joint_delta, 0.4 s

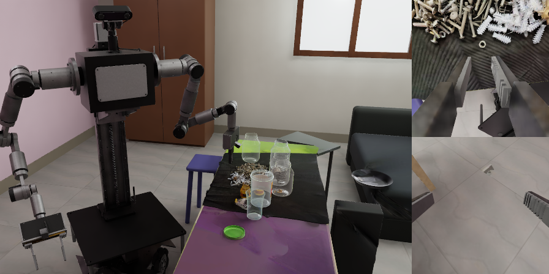R joints 72 -70 -96 -75 24 5 -3, 393 -394 -48, 77 2 -64, 1 -100 -1, 92. L joints -75 -98 39 -130 -8 114 8, 166 562 72, 0 0 -100, 64 -77 0, 21. Torso joints 511. Base. Camera 1652 -445 860, -82 47 -34, 50 87 0

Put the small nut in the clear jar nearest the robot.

L513470510581514388513501 B500500500
